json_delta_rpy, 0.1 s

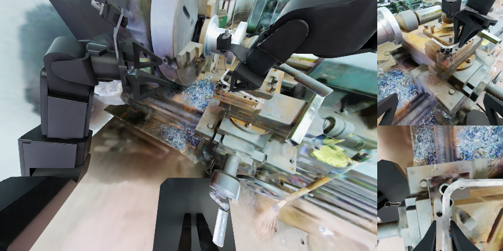R 490 -110 1142, 27 17 -95, 83 -55 14, 15. L 481 101 1198, 29 -89 -35, -95 -31 -1, 100. Base. Camera 220 26 1376, 50 2 -87, 1 -100 -1

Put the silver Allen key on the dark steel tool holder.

{"right": {"grip": 0.22}, "left": {"grip": 0.99}}
